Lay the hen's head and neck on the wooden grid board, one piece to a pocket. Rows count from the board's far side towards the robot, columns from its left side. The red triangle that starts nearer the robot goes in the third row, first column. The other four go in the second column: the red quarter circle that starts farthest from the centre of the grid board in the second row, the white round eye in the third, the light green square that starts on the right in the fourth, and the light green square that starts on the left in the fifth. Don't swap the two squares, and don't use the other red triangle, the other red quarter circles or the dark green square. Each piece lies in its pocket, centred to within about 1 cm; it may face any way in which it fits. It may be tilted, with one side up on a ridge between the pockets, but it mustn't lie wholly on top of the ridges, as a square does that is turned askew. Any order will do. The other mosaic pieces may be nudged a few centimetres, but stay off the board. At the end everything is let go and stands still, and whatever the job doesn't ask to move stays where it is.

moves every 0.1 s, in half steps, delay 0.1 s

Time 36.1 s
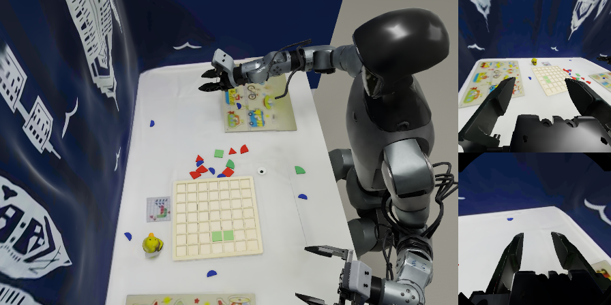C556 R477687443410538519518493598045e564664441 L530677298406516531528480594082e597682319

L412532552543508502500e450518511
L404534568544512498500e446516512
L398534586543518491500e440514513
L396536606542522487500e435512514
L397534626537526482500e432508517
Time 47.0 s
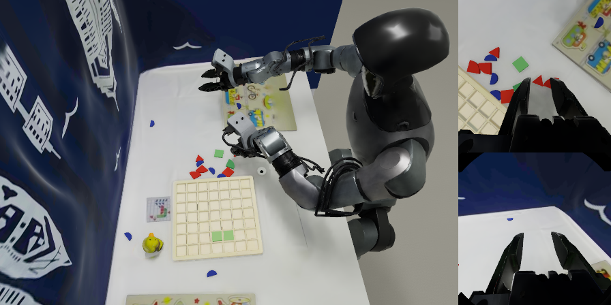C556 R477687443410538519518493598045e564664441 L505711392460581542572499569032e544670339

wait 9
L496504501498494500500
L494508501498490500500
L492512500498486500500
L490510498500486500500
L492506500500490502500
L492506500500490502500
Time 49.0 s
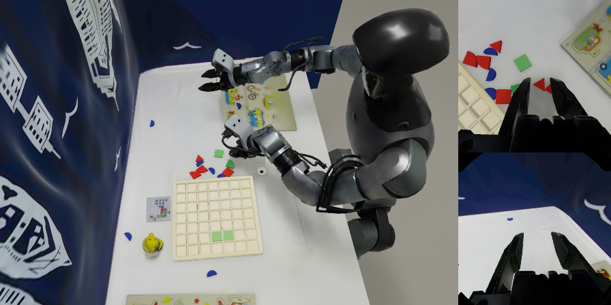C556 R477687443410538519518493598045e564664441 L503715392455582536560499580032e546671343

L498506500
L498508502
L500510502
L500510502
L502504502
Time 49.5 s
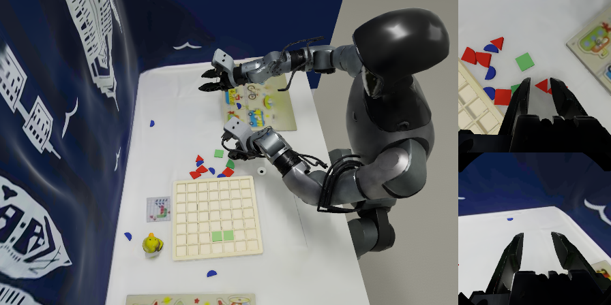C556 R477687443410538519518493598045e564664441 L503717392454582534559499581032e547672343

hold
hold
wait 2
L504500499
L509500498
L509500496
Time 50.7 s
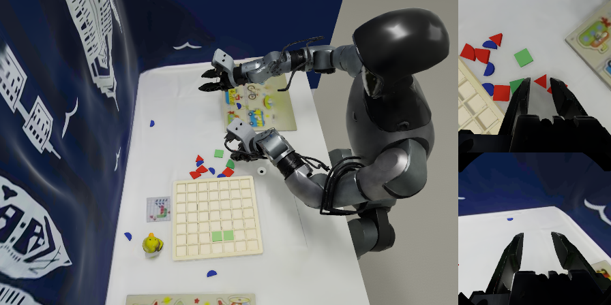C556 R477687443410538519518493598045e564664441 L504717391453581534559500581032e548673342

hold
hold
L500500498500498498481
L500500498500498498481
L500500500500500500488
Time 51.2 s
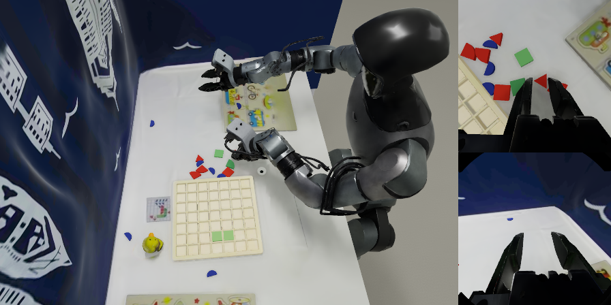C556 R477687443410538519518493598045e564664441 L504717391453582534559500581019e548674342

L502502500500500500495
L500500500500500500495
L500500500500500500495
L500500500500500500505
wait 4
L500458500508500510500
L500416500517500522500
L502382500524500530500
L502372502525502532500
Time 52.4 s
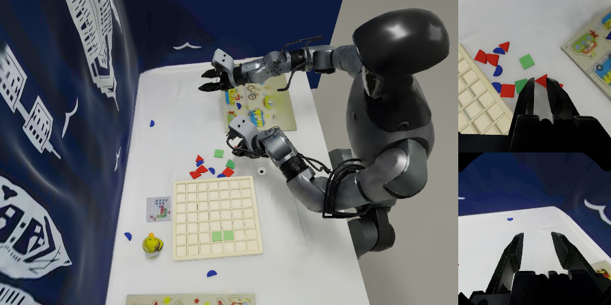C556 R477687443410538519518493598045e564664441 L504709391447576538558500581018e549675340

L502412502518502520500
L500458498508500510500
L500492498
L500500498
hold
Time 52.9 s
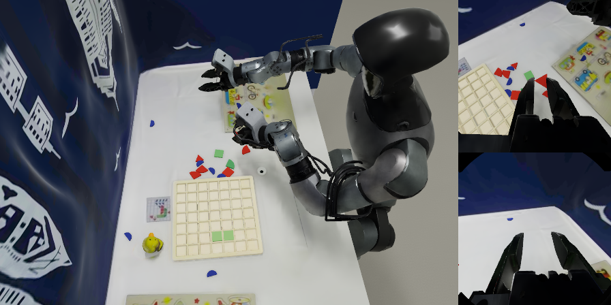C556 R477687443410538519518493598045e564664441 L503696391439565545559499581018e549675337

hold
L494508490498498498500e499500494
L479526465495494493500e497500479
L462548424491486486500e495498458
L443564380488476481500e494494437
L435570346488468479500e497488423
L433566317490462479500e501482414
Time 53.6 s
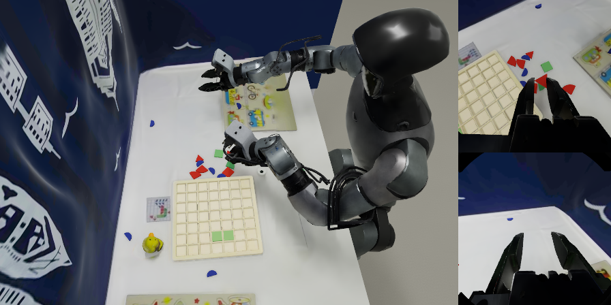C556 R477687443410538519518493598045e564664441 L498705376442573535551500586018e549674330

L439550297494458482500e506474411
L448530287495456485500e509468414
L458510296498458489500e513464423
L471494321501464496500e515464436
L480484354502470500500e514468448
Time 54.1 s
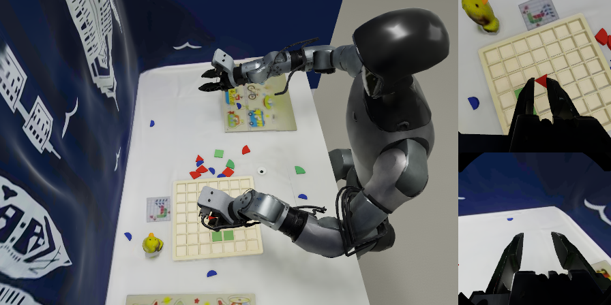C556 R477687443410538519518493598045e564664441 L489713330445583512522500598018e550669312

L487482403502480502500e510478467
L493488451502488502500e504488484
L493492476500494502500
L495494485
L497496487
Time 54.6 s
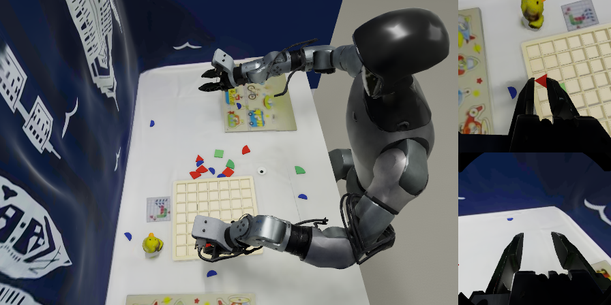C556 R477687443410538519518493598045e564664441 L488712319444583509514499599018e552665307

L494492488
L494492488
L496494491
L497496495
L497496497
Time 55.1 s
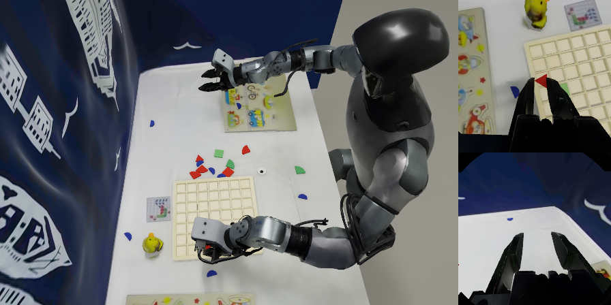C556 R477687443410538519518493598045e564664441 L488712318444582508513500599018e552665306

hold
hold
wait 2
L500504502
L499506504
L497510505
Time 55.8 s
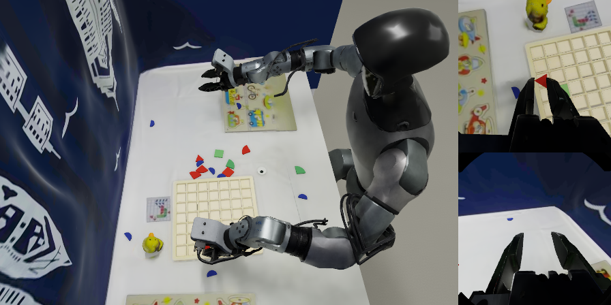C556 R477687443410538519518493598045e564664441 L487711318443582508513499599018e552665307

L498512510
L498512510
L498510510
L498510510
L499510506
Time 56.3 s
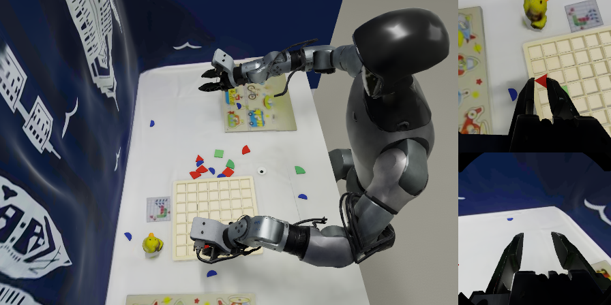C556 R477687443410538519518493598045e564664441 L487713319444582508512499599018e551665307

L499512506
L499510504
L501508504
L501504504
L503504505
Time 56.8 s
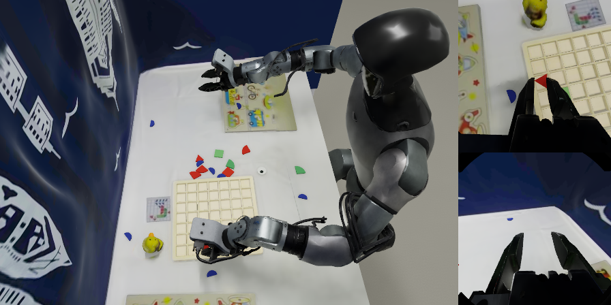C556 R477687443410538519518493598045e564664441 L486714319443582508512499599018e551666308

L503504505
L503504505
L501504504
L502504502
hold
hold
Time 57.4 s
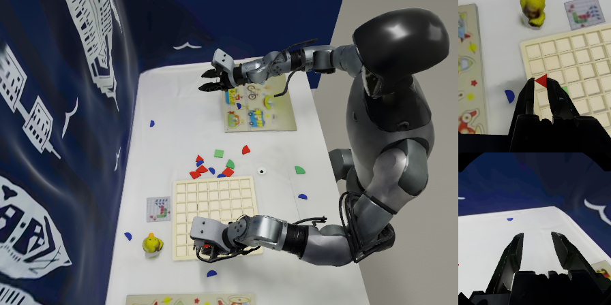C556 R477687443410538519518493598045e564664441 L486715320444582508513499599018e551666308

hold
L500500500500500500518
L500500500500500500518
L500500500500500500512
hold
hold
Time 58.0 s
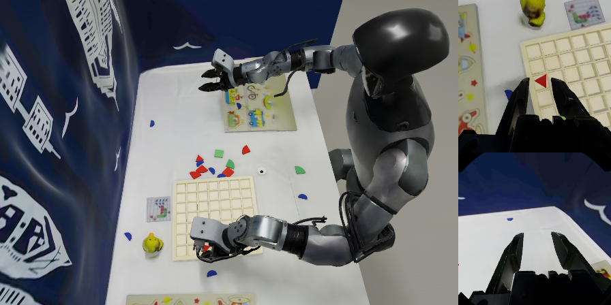C556 R477687443410538519518493598045e564664441 L486715320444582508513499599035e551666308

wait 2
L500462500
L500424500
L502432502
L502464502
L502492500
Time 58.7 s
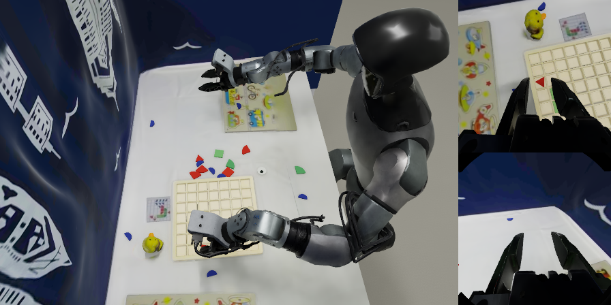C556 R477687443410538519518493598045e564664441 L486706320444582508513500599035e550663307

L500494500
L500492500
L498492500
L498494500
hold
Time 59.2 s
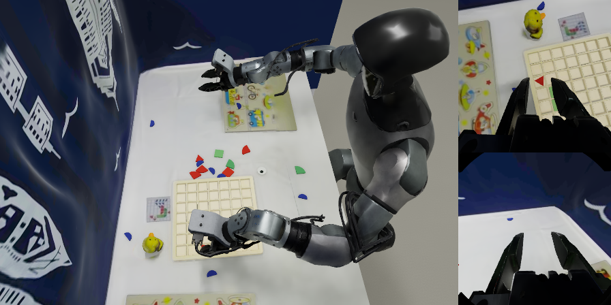C556 R477687443410538519518493598045e564664441 L486706320444582508513500599035e550663307

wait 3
L500504518500506500500e497502505
L505516569500522498500e489508520
L516530639503544495500e478516542
L533538705503568495500e471520563
L558534739500582498500e468520579
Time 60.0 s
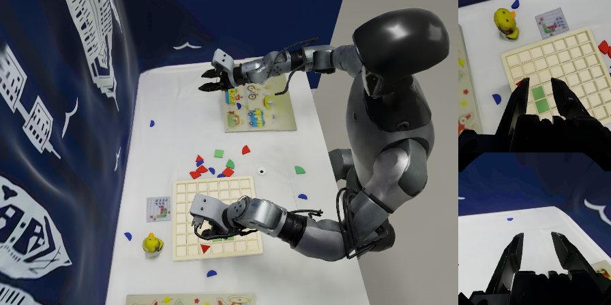C556 R477687443410538519518493598045e564664441 L487708335448583519529496596035e548665312

L587528750498592502500e472516586
L611518741499594504500e478512589
L622510704496588507500e485506583
L611506652496572507500e491502566
L582504599496550507500e496500544
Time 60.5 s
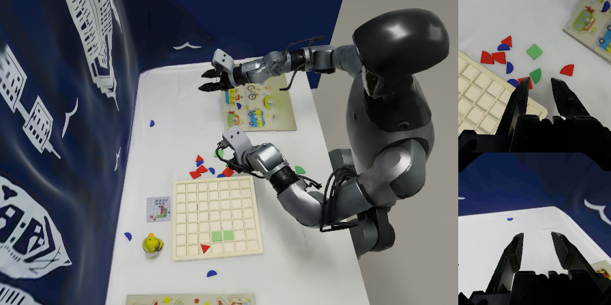C556 R477687443410538519518493598045e564664441 L507712387471582549584497554035e542667329

L543504547499526504500e499500522
L518502519502510502500
L506498512
L505498507
L505500507
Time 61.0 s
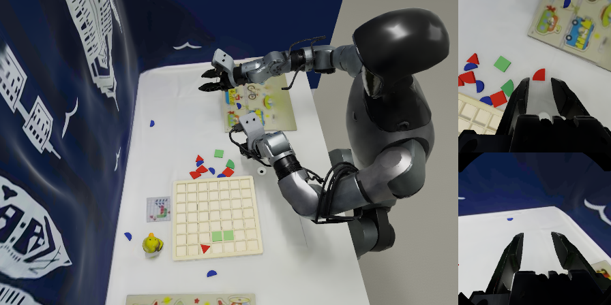C556 R477687443410538519518493598045e564664441 L512712392475582551589499545035e542667333

L505500507
L503500505
L503500505
L503500503
hold
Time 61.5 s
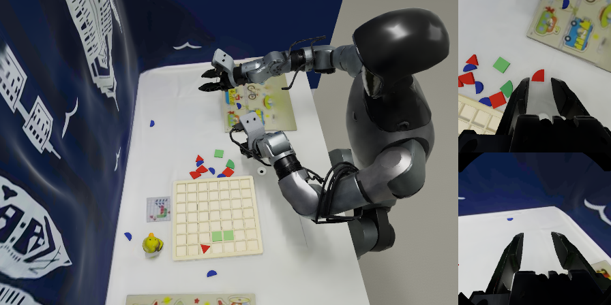C556 R477687443410538519518493598045e564664441 L512712392475582552589499545035e542667334

hold
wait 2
L496510501
L493518503
L489524502
L492518500
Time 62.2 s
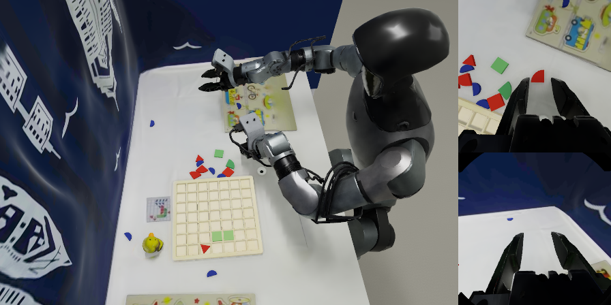C556 R477687443410538519518493598045e564664441 L512714393475582552590499545035e542668334

L494518501
L498518500
L498514500
L498508500
L498504500
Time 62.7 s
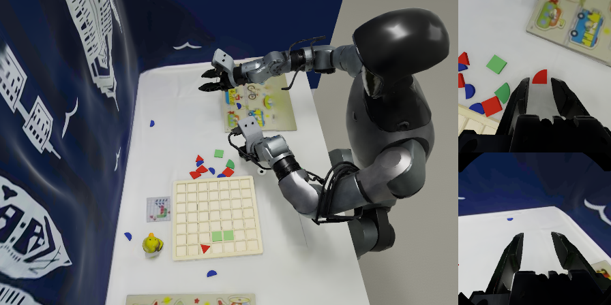C556 R477687443410538519518493598045e564664441 L511717393475582552589499545035e542668334

hold
hold
L498502498498502500481
L500502498498502500481
L500474498498500500489
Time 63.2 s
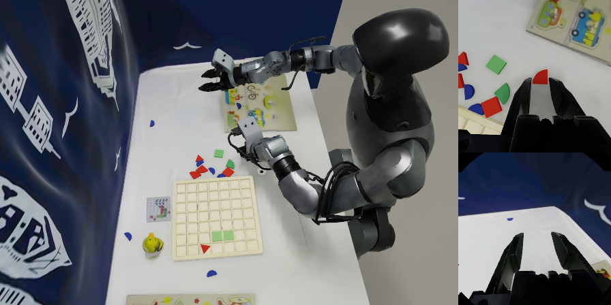C556 R477687443410538519518493598045e564664441 L511717393475582552590499544025e542668335

L500444500500500500495
L500448500500500500495
L500472500500500500495
L501494496500500500505
L498496498
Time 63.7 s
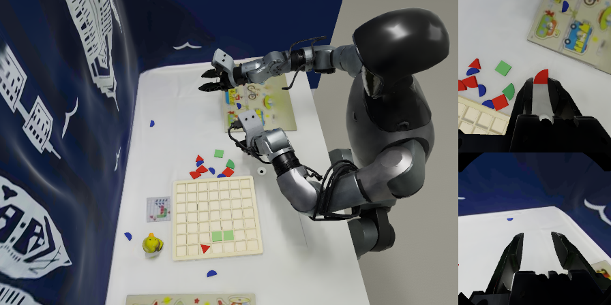C556 R477687443410538519518493598045e564664441 L511711393475582552590500544022e541666335

L498496500
hold
hold
L486496491502492500500e499500496
L449494464504470501500e501502486
L403492422506442501500e504504474
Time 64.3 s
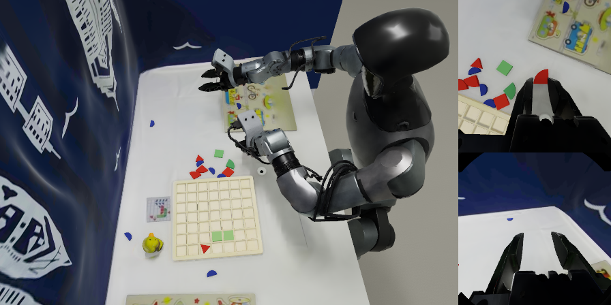C556 R477687443410538519518493598045e564664441 L509710392473582551589500546022e541666334

L370494370508414502500e509508461
L357496320506394501500e513508452
L370500280504384501500e516508446
L401506260500384498500e518506449
L441510265499394496500e519504451
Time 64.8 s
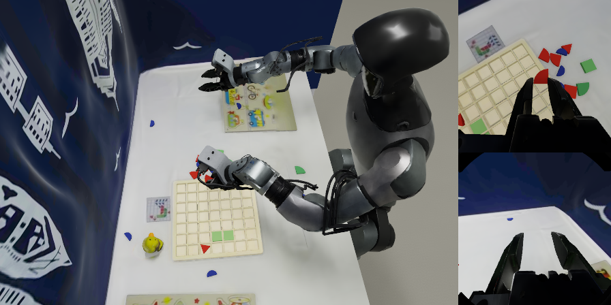C556 R477687443410538519518493598045e564664441 L484711353444580518530499595022e543667325

L473508303499414496500e517502461
L491504367499442496500e512500474
L498500436500472498500e505500487
L499500477500490500500
L500500492
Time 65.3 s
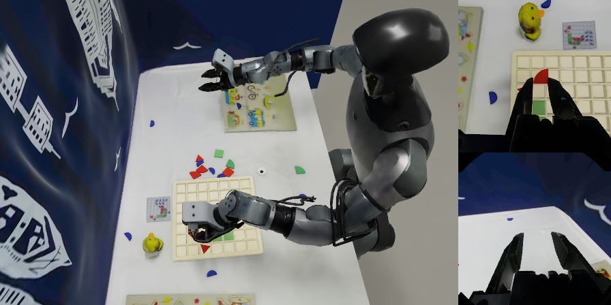C556 R477687443410538519518493598045e564664441 L481712328443582495491499600022e546668319

L501502494
L501500496
hold
hold
hold
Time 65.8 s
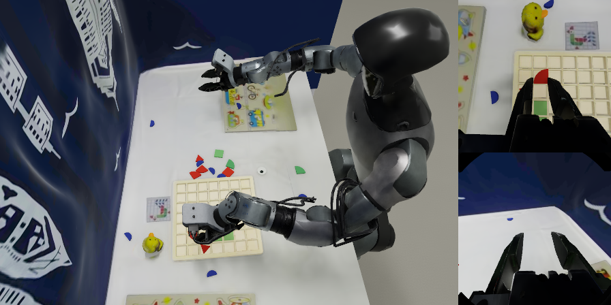C556 R477687443410538519518493598045e564664441 L481712327443582494490500599022e546668318

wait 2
L500504500
L500508500
L500512498
L502516498
L500516498
L500514498
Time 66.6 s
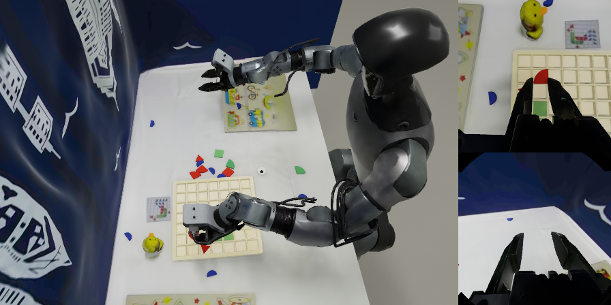C556 R477687443410538519518493598045e564664441 L481713327443582495490499599022e546668318

L502512500
L502508502
L502506502
L502504502
hold
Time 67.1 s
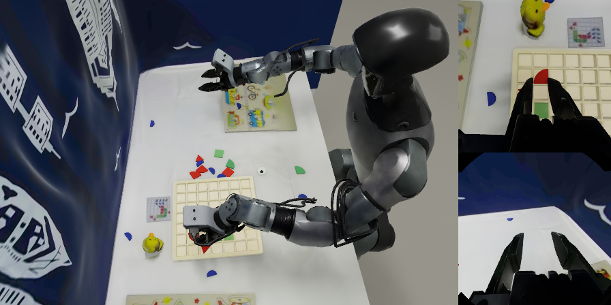C556 R477687443410538519518493598045e564664441 L481715327443582494490500599022e546669318

hold
hold
hold
hold
L500500500500500498514
L500500500500500500514
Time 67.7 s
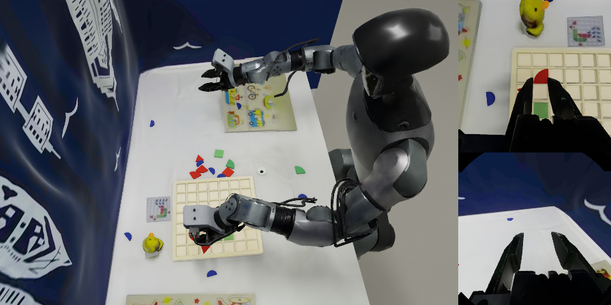C556 R477687443410538519518493598045e564664441 L481715327443582494490500599024e546669319

L500500500500500500510
L498496502
hold
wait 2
L498462500
L500426500
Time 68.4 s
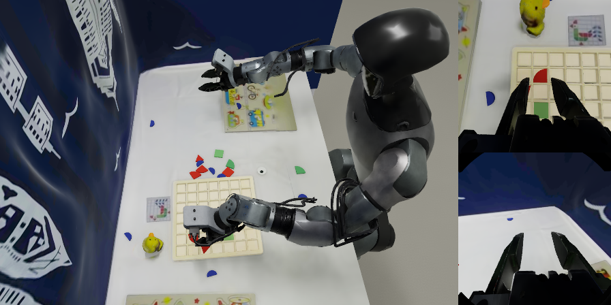C556 R477687443410538519518493598045e564664441 L481715327443582494490500599035e546668319

L502400502
L502398500
L504436499
L505472497
L505498497
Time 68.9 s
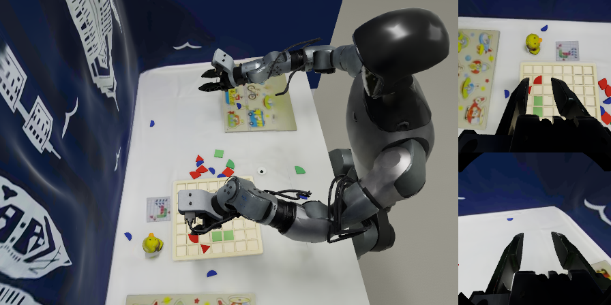C556 R477687443410538519518493598045e564664441 L481697328442581494490500599035e542664318

hold
hold
hold
hold
hold
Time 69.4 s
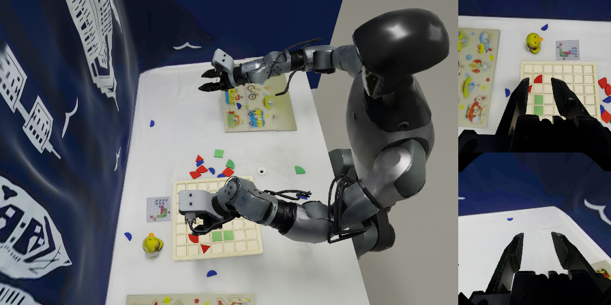C556 R477687443410538519518493598045e564664441 L481697327443582494490500599035e543664318

L505504507498504500500e502502500
L517518526495512497500e507514506
L534536557489524495500e514528511
L557552591487536495500e524542520
L579556621489548495500e533552526
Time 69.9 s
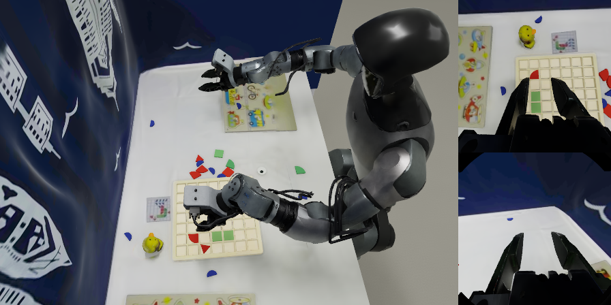C556 R477687443410538519518493598045e564664441 L485701332444583496498504600035e544667320

L599552640493556496500e540554530
L616542649498560500500e546552533
L630528649504560501500e550550534
L632510639510556502500e550542532
L624496621514550501500e544534531
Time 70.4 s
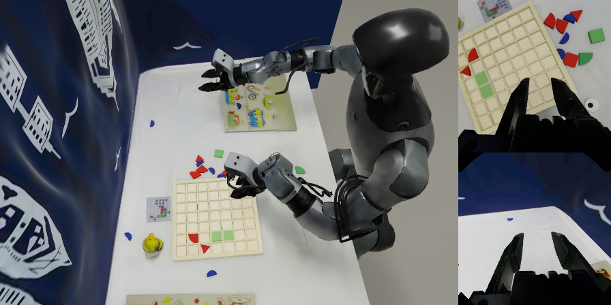C556 R477687443410538519518493598045e564664441 L507711360448584515537506593035e554678325

L604490593514540501500e537526525
L572490562510526500500e527516516
L538494531506514501500e514508509
L519500517502506498500
L510504509
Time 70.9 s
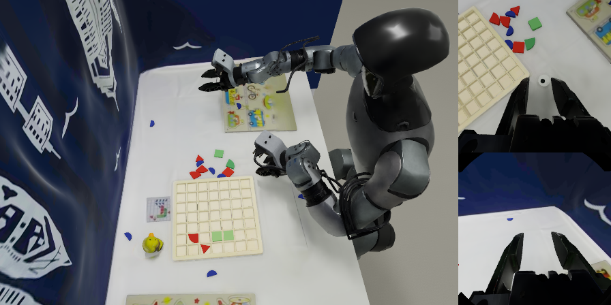C556 R477687443410538519518493598045e564664441 L522709374452581532556501583035e560682329

L509504506
L507504504
L507504506
L507504506
L505504503
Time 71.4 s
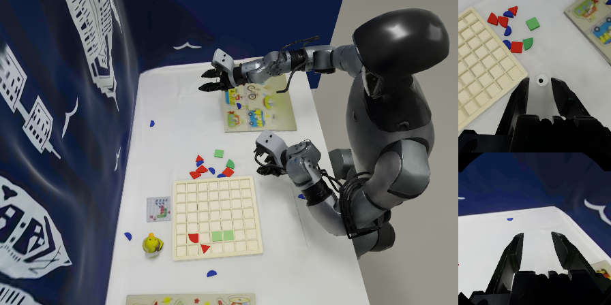C556 R477687443410538519518493598045e564664441 L523709375452582532556500583035e560682330

hold
hold
hold
L500506502
L500512502
L498516502
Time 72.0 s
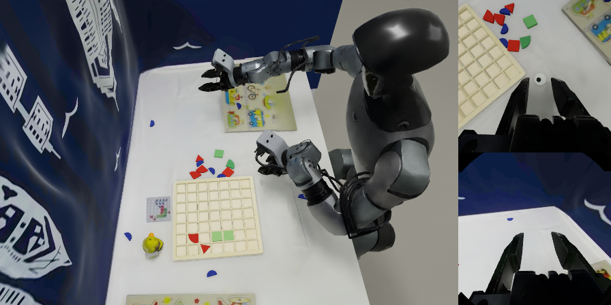C556 R477687443410538519518493598045e564664441 L524710376453582533557499582035e560682329

L498514500
L496514499e496496483
L498512500e494496482
L498512500
L499510504
